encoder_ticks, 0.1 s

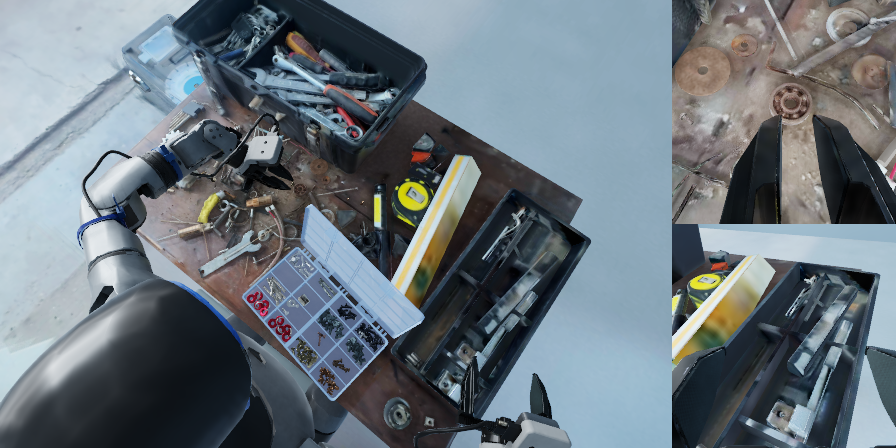R joints 5 -20 -56 -35 15 53 71, 228 -277 142, 89 36 -27, 36 -93 -4, 82. L joints -41 73 -45 23 -43 5 -61, 306 195 32, 29 -69 -66, -91 -42 4, 17. Camera 116 -68 680, 26 19 -95, 60 -80 0
2100,1816,1406,1654,2214,2649,2859,82,1583,2878,1534,2312,1557,2105,1358,17

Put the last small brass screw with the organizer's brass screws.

2100,1816,1406,1654,2214,2649,2859,82,1588,2864,1535,2352,1566,2079,1363,17
